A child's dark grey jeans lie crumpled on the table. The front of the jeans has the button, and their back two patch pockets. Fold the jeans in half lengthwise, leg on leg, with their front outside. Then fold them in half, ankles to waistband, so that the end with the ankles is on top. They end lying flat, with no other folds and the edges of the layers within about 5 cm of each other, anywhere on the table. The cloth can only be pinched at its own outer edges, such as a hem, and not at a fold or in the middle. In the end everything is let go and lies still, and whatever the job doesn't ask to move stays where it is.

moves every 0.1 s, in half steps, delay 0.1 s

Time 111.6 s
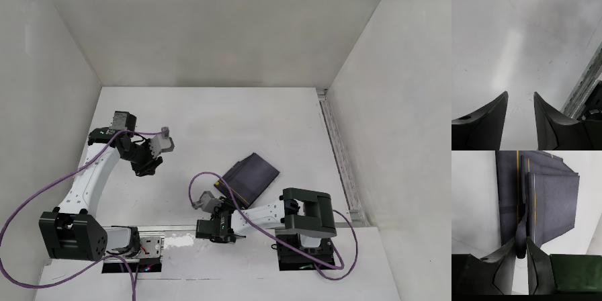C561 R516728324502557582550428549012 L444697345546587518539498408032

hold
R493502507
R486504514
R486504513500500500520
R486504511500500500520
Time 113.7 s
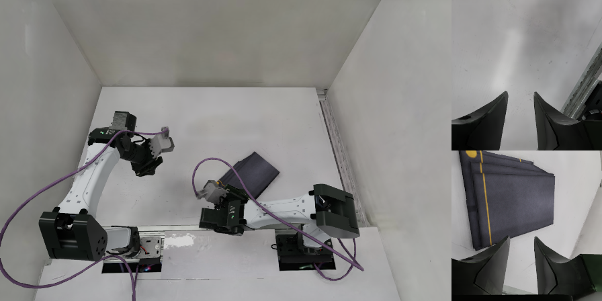C561 R522711329503556583551428547031 L444697345546587518539498408032

R549478528483490505500
R538484520468488517509
R528494509457482523509
R522504500448478527511
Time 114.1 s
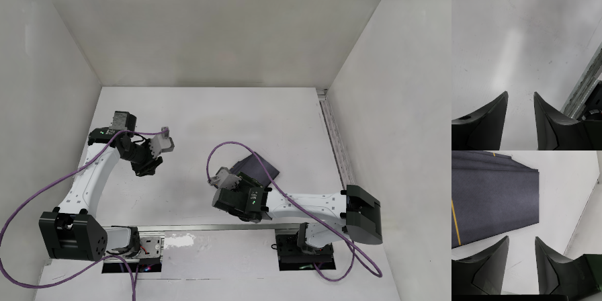C561 R531704337500564577557437552039 L444697345546587518539498408032

R517510493444474530506
R510512488443472532509
R505512483441470534506
R492512475454472528500
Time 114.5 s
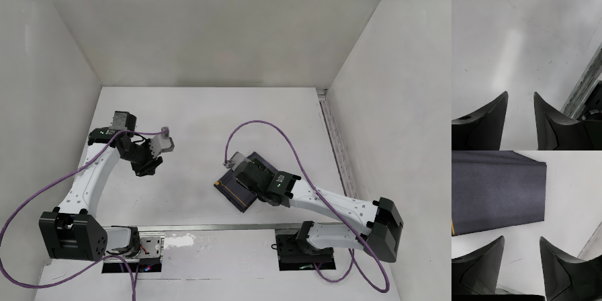C561 R538704340489578561563458565049 L444697345546587518539498408032

R485502474458472529506
R478492475463472531506
R481484483465476532505
R481484485474480529500
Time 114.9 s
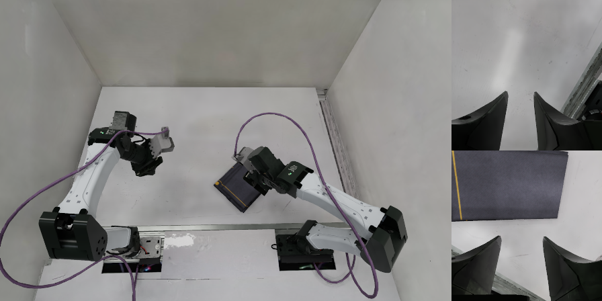C561 R541704340481585549564473572054 L444697345546587518539498408032

R476486480476478526506
R478490477474478527505
R483486485472480529500
R484484489472482529500
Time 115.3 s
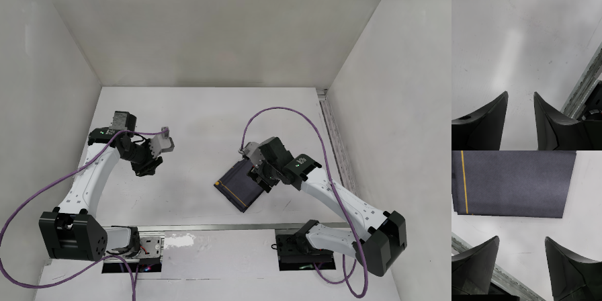C561 R542703340474588540563484576059 L444697345546587518539498408032

R477490484478480524500
R472492478483480521500
R470492477489482518500
R470490481492486515500
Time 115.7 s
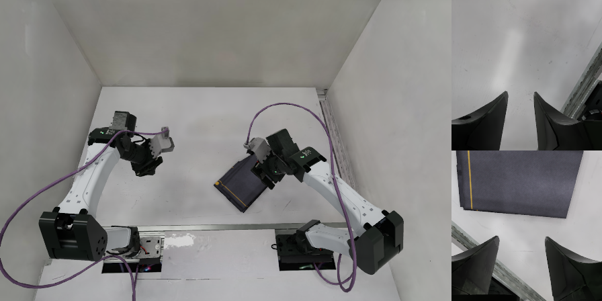C561 R543702339469589532561493579059 L444697345546587518539498408032

R473490486494490515500
R474490488494490515500
R476490490496492515500
R480492491498494511500
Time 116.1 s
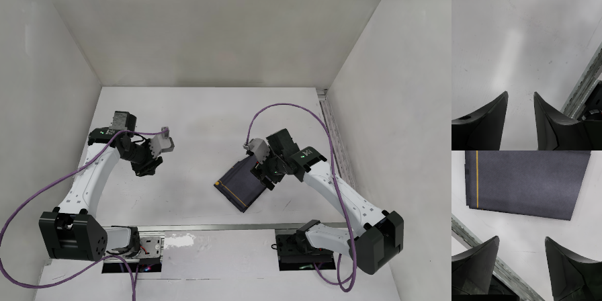C561 R541702338464589530559497581059 L444697345546587518539498408032

R487494494499496508500
R491496497
R494496499
R498496500
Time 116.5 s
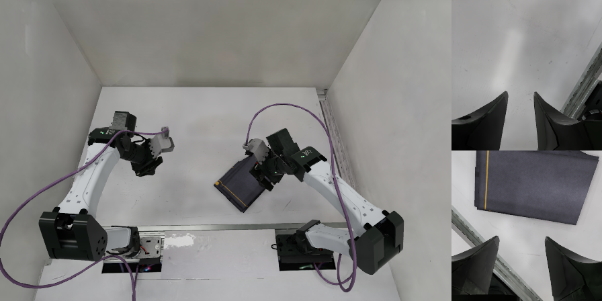C561 R540702337461588528558500581059 L444697345546587518539498408032

hold
hold
hold
hold
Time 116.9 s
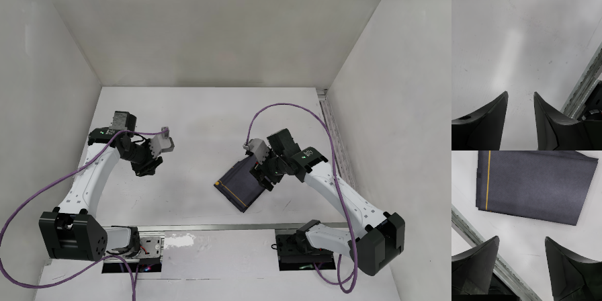C561 R540701337461587529558499581059 L444697345546587518539498408032

R500504502
R500504502
R500504502
R502504500
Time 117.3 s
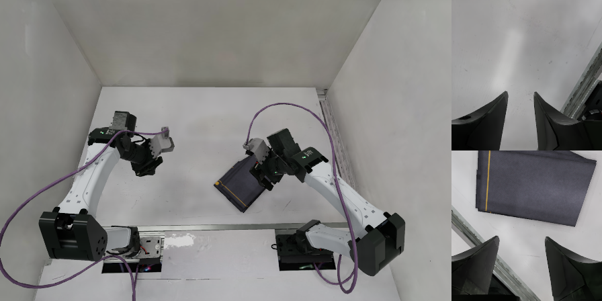C561 R539701338460587529558499581059 L444697345546587518539498408032

R502504500
R502504500
R502504500
R502504500
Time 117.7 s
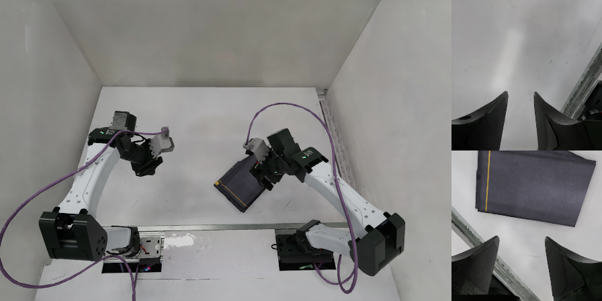C561 R539701338460587529558499581059 L444697345546587518539498408032

R502504500
R502504500
R502504500
R502504500
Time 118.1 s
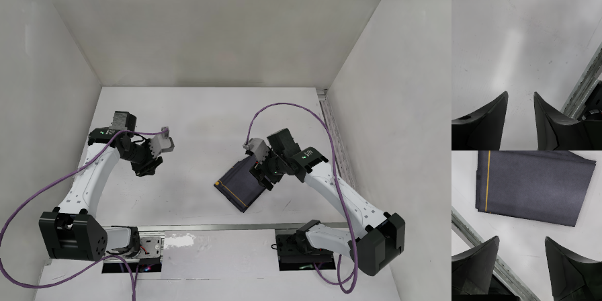C561 R539701338460587530558499581059 L444697345546587518539498408032

R502504500
R502504498
hold
hold
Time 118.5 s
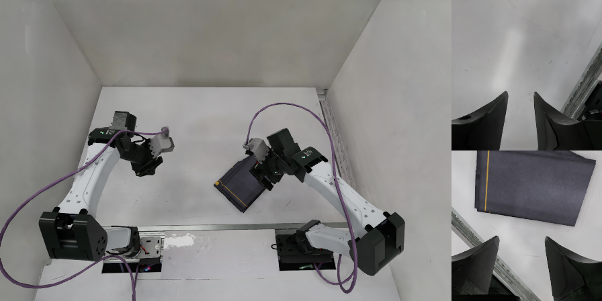C561 R540701338461587529558499581059 L444697345546587518539498408032

done
